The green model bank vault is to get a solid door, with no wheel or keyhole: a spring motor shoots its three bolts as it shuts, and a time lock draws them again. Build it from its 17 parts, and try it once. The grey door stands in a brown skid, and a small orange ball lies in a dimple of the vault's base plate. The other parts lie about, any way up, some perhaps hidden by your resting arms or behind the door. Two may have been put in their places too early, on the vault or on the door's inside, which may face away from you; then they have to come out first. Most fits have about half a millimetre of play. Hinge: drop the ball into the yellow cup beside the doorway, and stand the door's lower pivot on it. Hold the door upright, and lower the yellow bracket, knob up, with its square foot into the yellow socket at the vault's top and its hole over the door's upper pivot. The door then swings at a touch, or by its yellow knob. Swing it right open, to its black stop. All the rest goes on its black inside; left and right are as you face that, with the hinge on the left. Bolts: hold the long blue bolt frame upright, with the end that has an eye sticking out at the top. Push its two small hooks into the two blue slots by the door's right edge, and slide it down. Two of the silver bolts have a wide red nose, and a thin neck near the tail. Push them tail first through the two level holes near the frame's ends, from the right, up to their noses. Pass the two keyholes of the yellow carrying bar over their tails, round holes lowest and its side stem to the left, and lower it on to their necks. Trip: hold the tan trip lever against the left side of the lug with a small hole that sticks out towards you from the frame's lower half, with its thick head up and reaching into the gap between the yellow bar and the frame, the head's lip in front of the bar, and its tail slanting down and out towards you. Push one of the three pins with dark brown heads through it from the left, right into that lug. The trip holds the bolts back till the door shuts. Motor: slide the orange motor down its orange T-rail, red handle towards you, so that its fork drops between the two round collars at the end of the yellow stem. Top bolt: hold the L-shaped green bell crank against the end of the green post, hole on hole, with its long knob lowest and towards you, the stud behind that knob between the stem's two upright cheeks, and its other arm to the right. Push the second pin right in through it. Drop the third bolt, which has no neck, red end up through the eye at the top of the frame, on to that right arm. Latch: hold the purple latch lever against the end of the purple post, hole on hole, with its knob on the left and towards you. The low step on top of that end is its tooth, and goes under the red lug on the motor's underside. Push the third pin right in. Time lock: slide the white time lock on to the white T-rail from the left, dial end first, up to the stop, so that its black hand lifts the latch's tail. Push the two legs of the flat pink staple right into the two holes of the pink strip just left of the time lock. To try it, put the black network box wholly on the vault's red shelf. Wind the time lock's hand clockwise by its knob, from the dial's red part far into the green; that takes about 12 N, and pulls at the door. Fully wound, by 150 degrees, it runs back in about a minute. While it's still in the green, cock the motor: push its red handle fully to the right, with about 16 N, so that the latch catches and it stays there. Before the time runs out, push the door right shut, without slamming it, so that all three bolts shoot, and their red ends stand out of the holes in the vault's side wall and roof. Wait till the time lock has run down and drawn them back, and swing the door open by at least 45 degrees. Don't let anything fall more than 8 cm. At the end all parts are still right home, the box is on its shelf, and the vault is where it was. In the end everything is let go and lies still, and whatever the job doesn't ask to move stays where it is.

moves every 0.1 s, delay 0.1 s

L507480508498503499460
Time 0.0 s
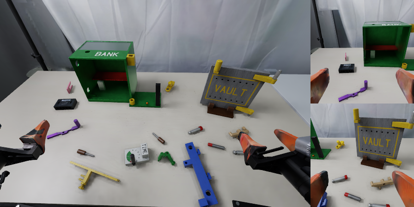C544 R568576305491525596600506508100 L422567305495512599600505505100

L514459516496506499460
L522448530495510499470
L527448541496511500489
L528465544496511501500
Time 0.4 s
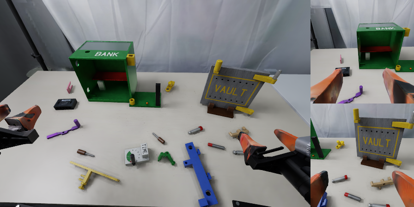C544 R568576305491525596600506508100 L427555313503520598600505495056

L528477541496509502500
L527486539496509502500
L519490527498506501500
L520495527498505501500
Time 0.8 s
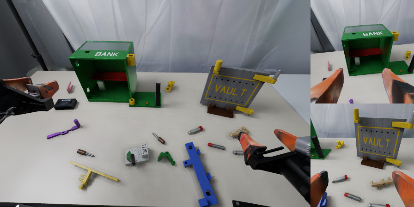C544 R568576305491525596600506508100 L435550325513527595599507485056

L523499530497506502500
L528501535497507502500
L521499526499506501500
L522502525499505501500
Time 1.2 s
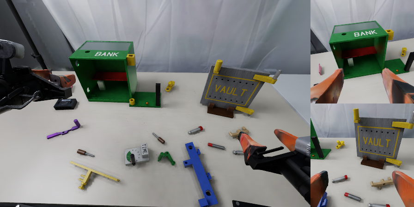C544 R568576305491525596600506508100 L442552335518534592597508478056

L525507527498506501500
L529508531498507502500
L522504523499505501500
L522510522498505501500
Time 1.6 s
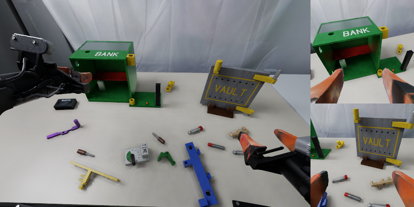C544 R568576305491525596600506508100 L448556342522538590596509473056

L525512522499506501500
L530516526498507502500
L523511519499506501500
L523512518499505501500
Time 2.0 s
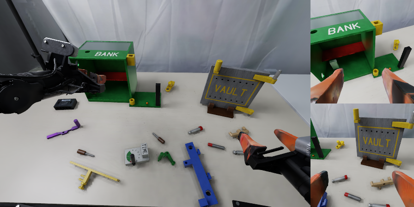C544 R568576305491525596600506508100 L456563349527544586593510466056

L526516518498506500500
L530522521497506500500
L523515516499505500500
L523516514499505500500
